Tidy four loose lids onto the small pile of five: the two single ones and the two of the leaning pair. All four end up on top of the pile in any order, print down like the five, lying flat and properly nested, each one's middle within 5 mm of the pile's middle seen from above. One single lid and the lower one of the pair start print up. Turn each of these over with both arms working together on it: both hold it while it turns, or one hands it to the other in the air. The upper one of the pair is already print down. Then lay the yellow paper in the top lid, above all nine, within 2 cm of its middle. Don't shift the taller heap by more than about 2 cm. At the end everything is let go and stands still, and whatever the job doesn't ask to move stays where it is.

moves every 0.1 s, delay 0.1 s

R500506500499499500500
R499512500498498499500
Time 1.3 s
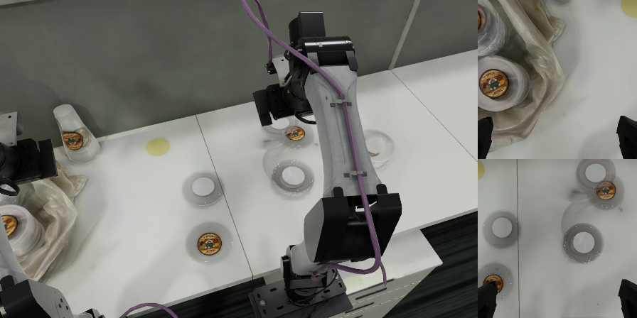C551 R521631391486588544596501529090 L399633352486589544595500531090

R494529502494496498500
R489540506492493498500
R476549514490491496460
R464553521488488495460
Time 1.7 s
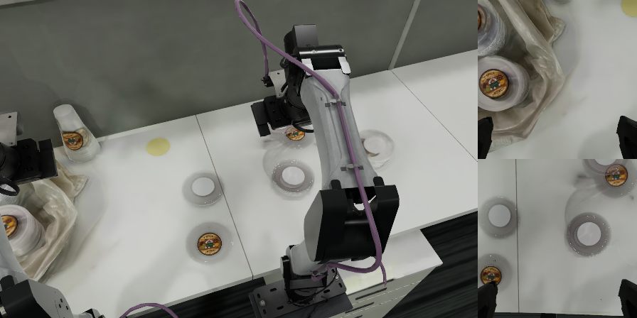C551 R519643390486593533594502534072 L399633352486589544595500531090

R455551526489488494460
R453550528490490494471
R454550527491492493481
R455550526492493493495
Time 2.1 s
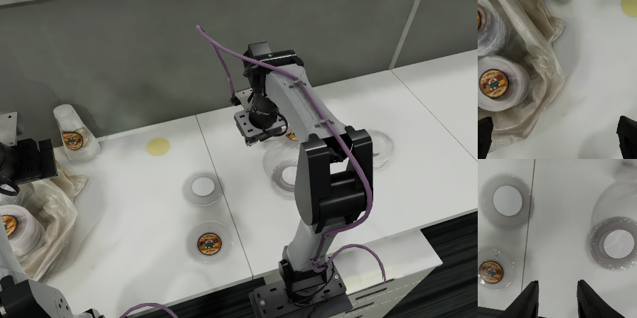C551 R503662396489598514588503548023 L399633352486589544595500531090

R459552526494493493500
R462552526495494494500
R470554522496494495500
R475554520497495495500
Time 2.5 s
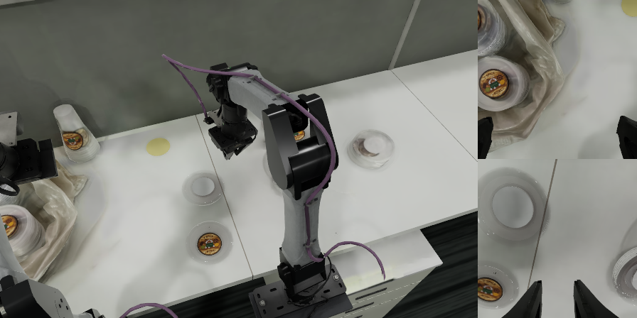C551 R491682401496600501583503556023 L399633352486589544595500531090

R482546515498495496500
R486539512499496497500
R490526510500497498500
R493517509501497499500
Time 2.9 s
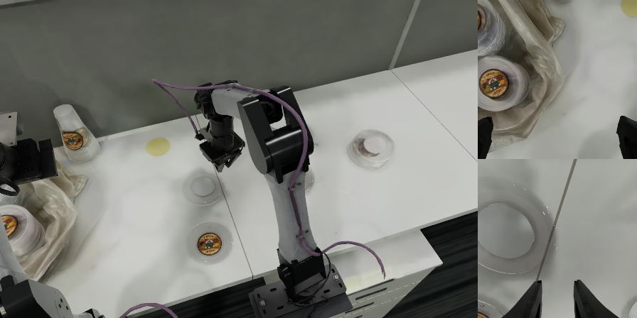C551 R487697403499600497581502559023 L399633352486589544595500531090

R495508506
R496503505
R497501503
R498501502
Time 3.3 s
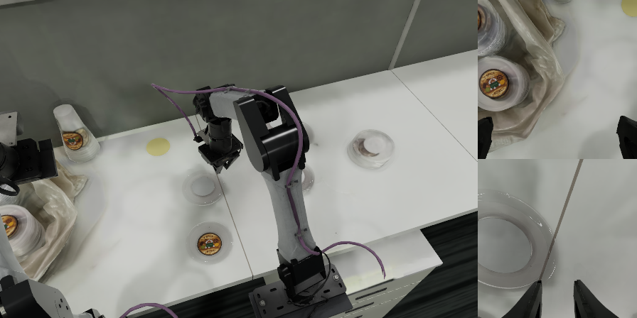C551 R486698405499600498581502559023 L399633352486589544595500531090

R498501501
R498501501
hold
hold
hold
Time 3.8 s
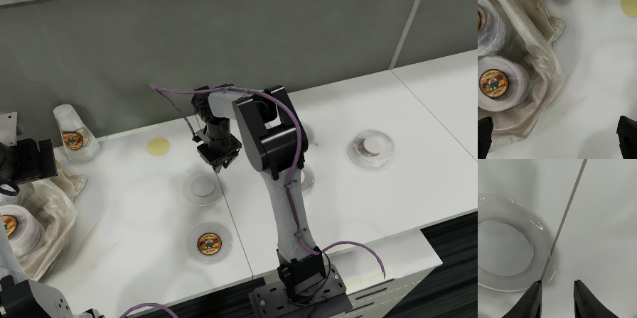C551 R485699405500600498580501560023 L399633352486589544595500531090

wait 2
R500503500
R500506499
R500508499
R500509499
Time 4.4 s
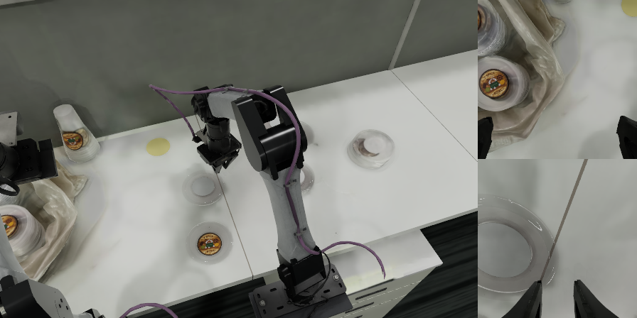C551 R485699405500600498580501560023 L399633352486589544595500531090

R501511498
R501512497
R502513496
R502514495
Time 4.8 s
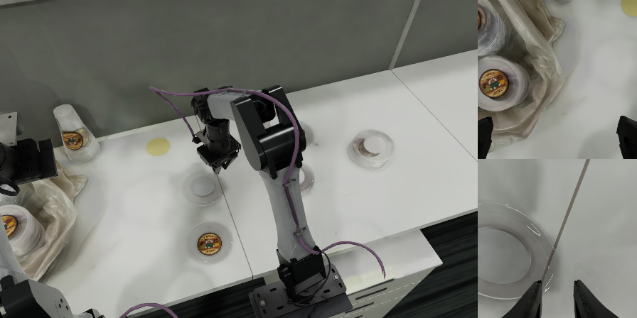C551 R485701406500600499580501560023 L399633352486589544595500531090

R502513495
R502514495
R502514496
R502513496
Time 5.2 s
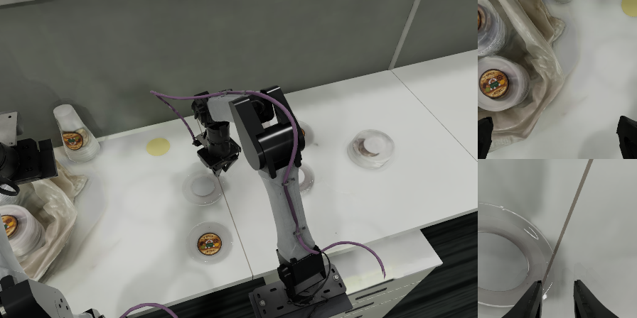C551 R485704406500600499580501560023 L399633352486589544595500531090

R502512496
R502510496
R502510496
R502510495
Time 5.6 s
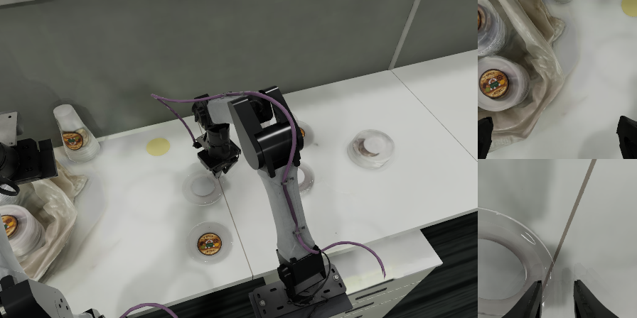C551 R485706406500600499580501560023 L399633352486589544595500531090

R502510495
R502510494
R502510495
R503510494
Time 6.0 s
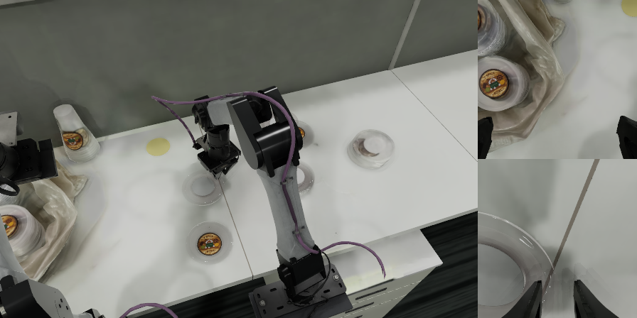C551 R485707406500600499580501561023 L399633352486589544595500531090

R503510495
R503510495
R503510495
R503511495
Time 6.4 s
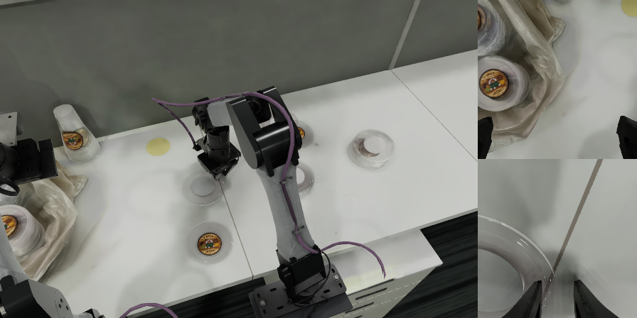C551 R485708406500600499580501561023 L399633352486589544595500531090

R503512495
R500500500500500500500
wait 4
R500501500500500500492
R500501499500500500492
R500501499500500500487
R500501500500500500489
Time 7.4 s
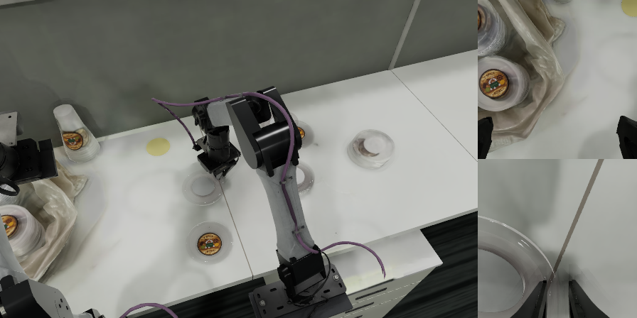C551 R484708406500600499579501561010 L399633352486589544595500531090

R501501499500500500492
hold
hold
hold
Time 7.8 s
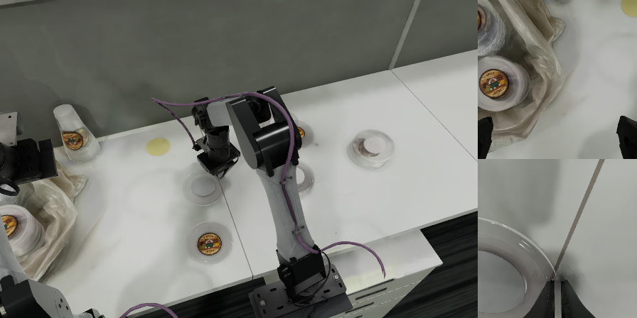C551 R484708406499600499579501561004 L399633352486589544595500531090

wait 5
R501494500
R501487499
R510470498500504500497
R518453498500509500497
R540450494501520501497
R558452493502529502497
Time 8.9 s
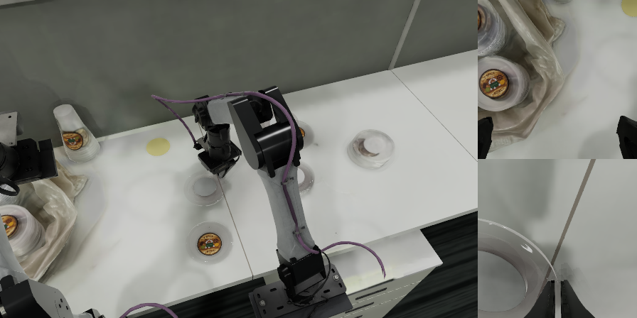C551 R487702405500600498582501557004 L399633352486589544595500531090

R575467488501534501497
R581483481499535501497
R579494480498532501497
R578496481500529501497
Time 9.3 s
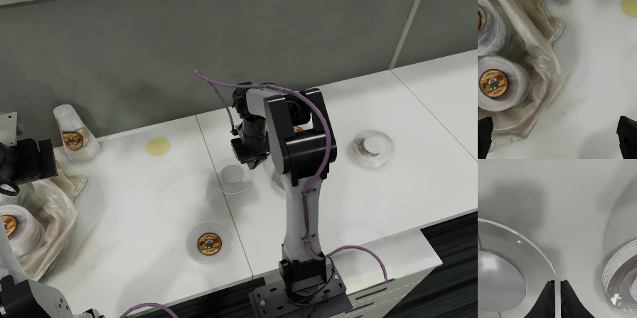C551 R514695401500600497597501524004 L399633352486589544595500531090

R573496487502524502497
R568497489503520501498
R556498492504514501498
R545500493504509501498
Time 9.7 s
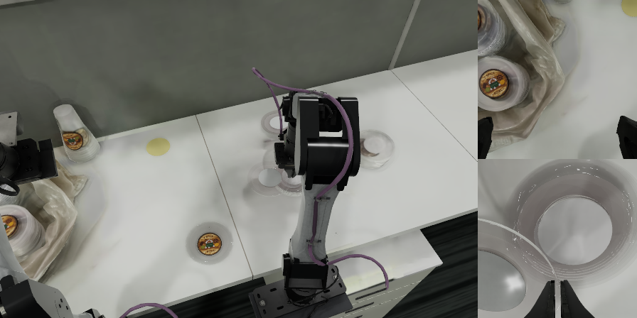C551 R538697397499600496600501497004 L399633352486589544595500531090

R530499495504504501498
R519498498504501501498
R509496500504499500498
R503496500503499501498
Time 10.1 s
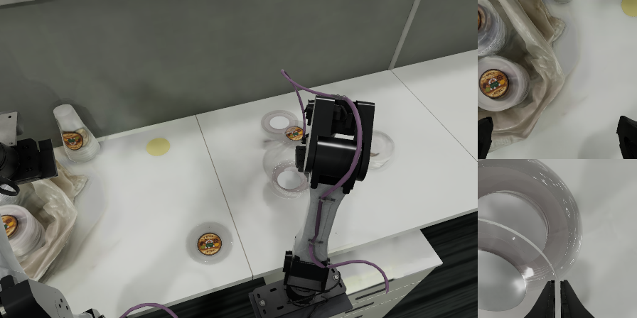C551 R546698396498600497600501493004 L399633352486589544595500531090

R500495499
R500495499
R500495499
R500495499
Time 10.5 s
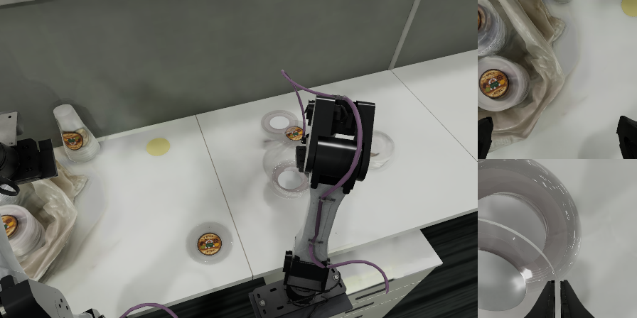C551 R546698396499600498600501494003 L399633352486589544595500531090

R500495499
R499495499
R499497500
hold
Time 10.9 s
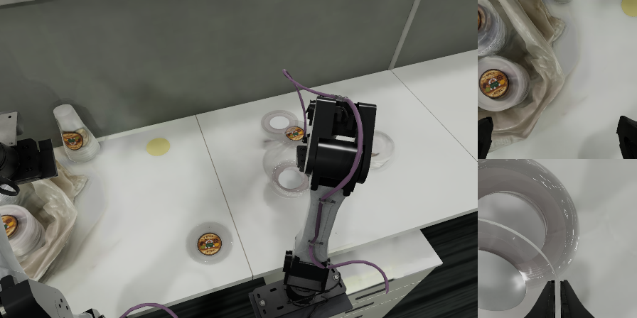C551 R546697396498600500600502494003 L399633352486589544595500531090

hold
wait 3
R503501504
R505502509
R509504517
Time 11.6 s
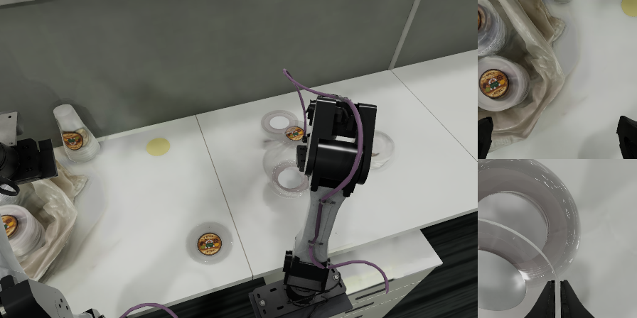C551 R547697396497600500600503494003 L399633352486589544595500531090

R512507525
R512511523
R510513518
R506512511
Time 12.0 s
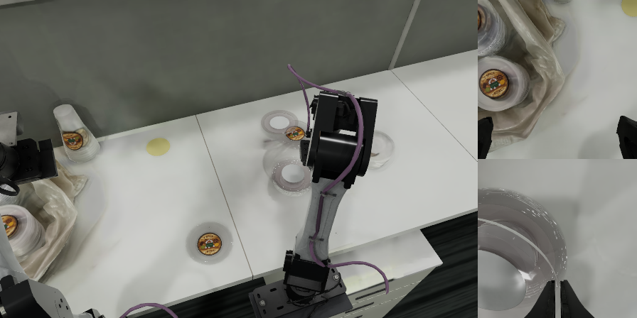C551 R550699402497600500600503493003 L399633352486589544595500531090

R504510509
R502507508
R502505507
R502504506
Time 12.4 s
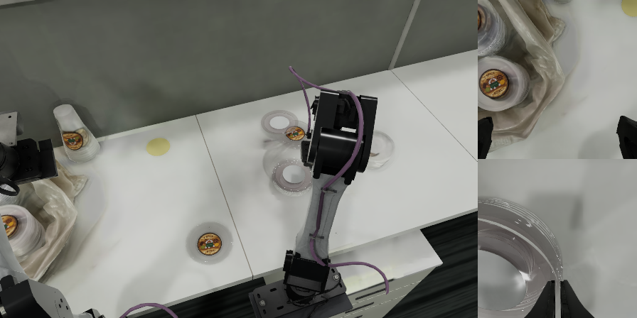C551 R550701403497600499600503493003 L399633352486589544595500531090

R502504506
R502504506
R502504506
R501503504
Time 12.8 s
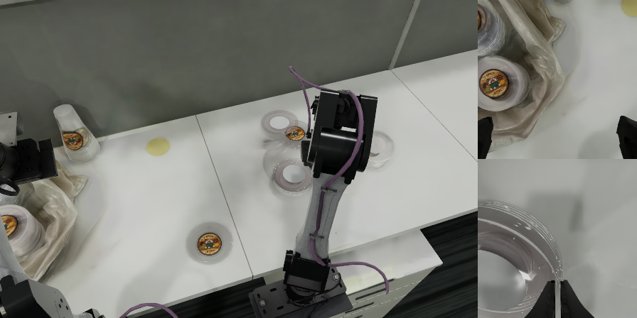C551 R551701404497600499600503494003 L399633352486589544595500531090

R501501502
hold
hold
R500500500500500499514
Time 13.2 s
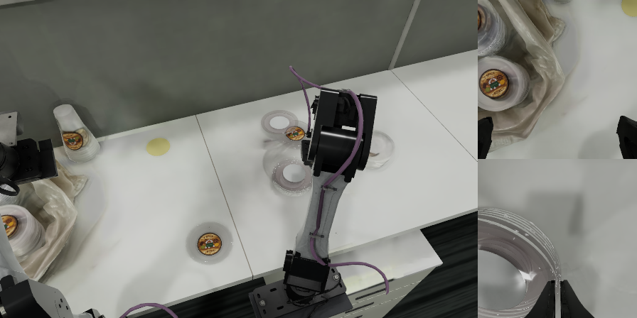C551 R551701404497600500600503494003 L399633352486589544595500531090

R500501499500500500514
R500501499500500500511
hold
hold
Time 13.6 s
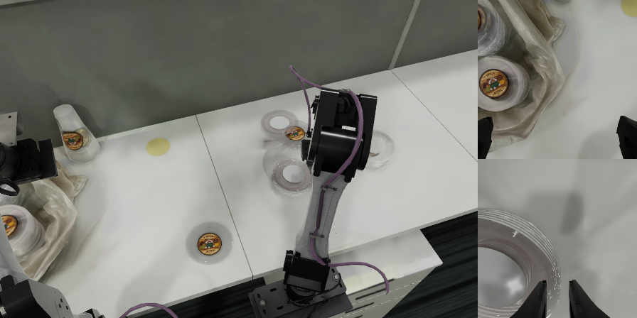C551 R551701405498600500600502494016 L399633352486589544595500531090

hold
hold
hold
R499501498
R500501498
R500501498
R499501498
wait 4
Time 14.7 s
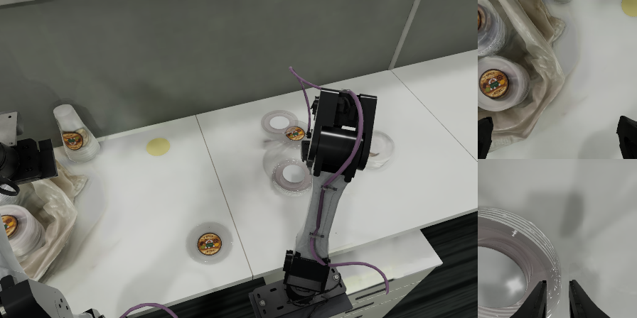C551 R551702404497600500600503494016 L399633352486589544595500531090

R500492500
R500485501
R499469508501504498506
R498453518502509497506
R495453539506520494500
R491462552508530492500
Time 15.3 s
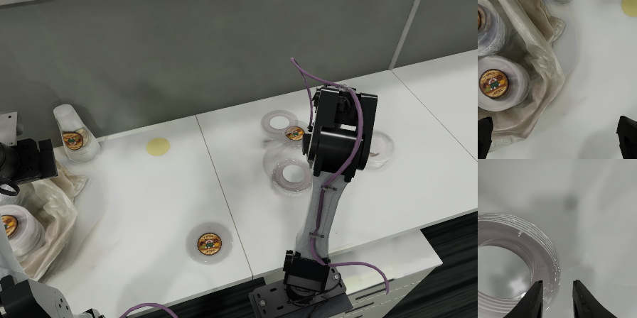C551 R551693410499600503599501487021 L399633352486589544595500531090

R486482560507536493500
R486500563505538495500
R490510561505536496500
R492510560506534496500
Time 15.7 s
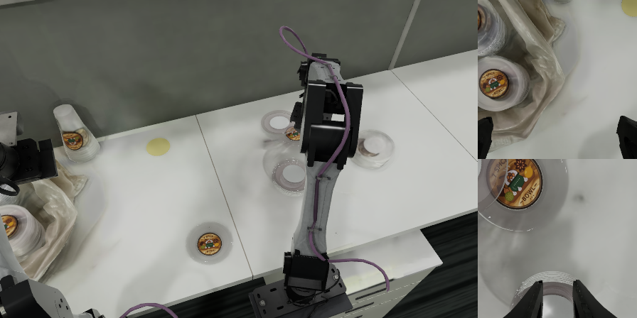C551 R545690432506599510591499458021 L399633352486589544595500531090

R494508550506527497500
R495508543505521497500
R498509526502514497500
R499508516500510497500
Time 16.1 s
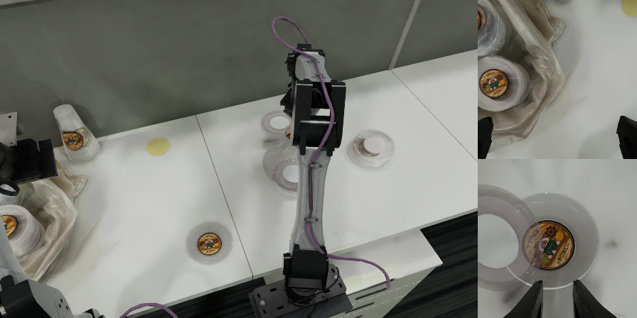C551 R543694448510598515580501440021 L399633352486589544595500531090

R500505506499506498500
R500501503500504498500
R500499502500503498500
R500498502500502498500
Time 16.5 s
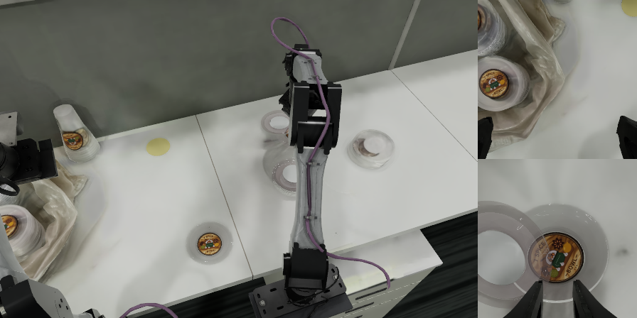C551 R543696448510599513578500437021 L399633352486589544595500531090

R500498502
R501498503
R500499502
hold
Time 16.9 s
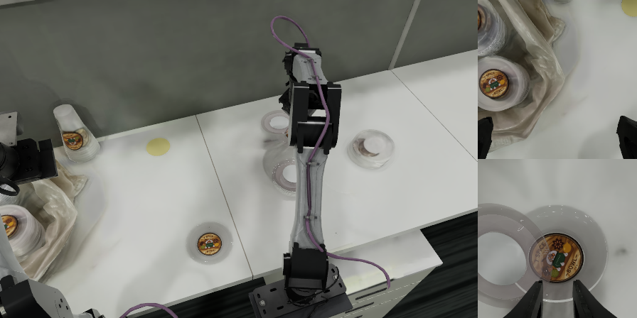C551 R543695449512598514577500436021 L399633352486589544595500531090

hold
hold
hold
hold
